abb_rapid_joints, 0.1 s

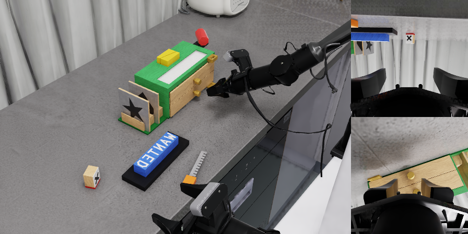R joints 36 90 -42 72 -20 -35, 377 -129 61, 81 14 -56, 4 95 30, 42. L joints 0 0 1 8 12 -9, 184 303 105, 99 2 -14, -2 100 -3, 89. Camera -188 752 806, 49 -60 -63, -78 -63 0
T_ROB_R: MoveAbsJ [35.8,89.9,-42.4,72.1,-20.0,-34.5], vmax, fine, tool0;
T_ROB_R: g_MoveTo 42.4;
T_ROB_L: MoveAbsJ [-0.2,-0.3,1.5,7.5,11.7,-9.3], vmax, fine, tool0;
T_ROB_L: g_MoveTo 88.6;

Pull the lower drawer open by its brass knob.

T_ROB_R: MoveAbsJ [35.8,90.3,-42.7,69.5,-22.4,-34.3], vmax, fine, tool0;
T_ROB_R: g_MoveTo 41.5;
